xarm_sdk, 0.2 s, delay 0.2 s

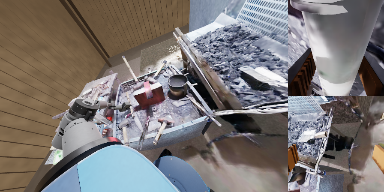R 430 -494 689, 78 2 -62, -40 -75 -53, 68. L 348 798 44, 54 14 -83, -80 40 -46, 34. Base. Head 47 58. Camera 251 40 833, 29 64 -71, 64 -68 -35
right.set_servo_cartesian([430.3, -494.1, 689.3, -139.5, -35.3, -54.5])
right.set_gripper_position(850)
left.set_servo_cartesian([347.8, 798.1, 44.2, -151.0, 19.0, -106.2])
left.set_gripper_position(427)
base.move(0.0, 0.0, 0.0)
head.move(47.0, 57.9)

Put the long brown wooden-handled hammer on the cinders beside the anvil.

left.set_servo_cartesian([347.6, 798.8, 41.7, -151.6, 19.3, -107.1])
left.set_gripper_position(615)
